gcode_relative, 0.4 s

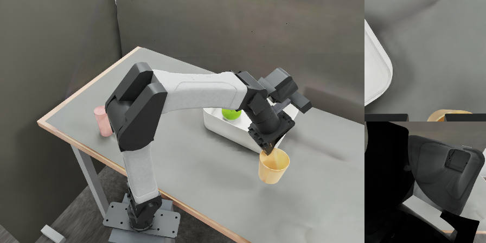R 192 -308 123, 20 -51 -83, -84 -53 12, 4. Camera -315 -168 721, 69 13 -71, 18 -98 0

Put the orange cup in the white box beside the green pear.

G91 G1 X35.7 Y2.1 Z30.7 A-0.1 B-0.3 C4.2 S0.0
